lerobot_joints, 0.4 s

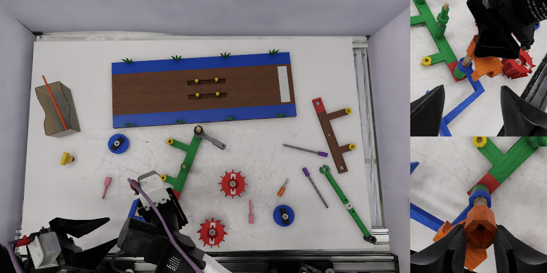R joints 66 114 106 -60 19 38, 216 86 149, 46 20 -87, 41 -91 1, 26. L joints 24 40 43 -50 75 24, 176 208 234, 54 -82 -20, -73 -57 37, 48. Camera 310 -6 841, 13 -1 -99, 0 -100 1
{"right_j1.pos": 65.8, "right_j2.pos": 113.7, "right_j3.pos": 106.0, "right_j4.pos": -60.4, "right_j5.pos": 19.4, "right_j6.pos": 38.0, "right_grip.pos": 30, "left_j1.pos": 23.7, "left_j2.pos": 39.9, "left_j3.pos": 42.6, "left_j4.pos": -50.0, "left_j5.pos": 75.1, "left_j6.pos": 24.1, "left_grip.pos": 56}

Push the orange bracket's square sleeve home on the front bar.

{"right_j1.pos": 65.8, "right_j2.pos": 112.8, "right_j3.pos": 102.0, "right_j4.pos": -56.0, "right_j5.pos": 19.4, "right_j6.pos": 38.0, "right_grip.pos": 28, "left_j1.pos": 23.7, "left_j2.pos": 39.9, "left_j3.pos": 42.6, "left_j4.pos": -50.0, "left_j5.pos": 75.1, "left_j6.pos": 24.1, "left_grip.pos": 56}
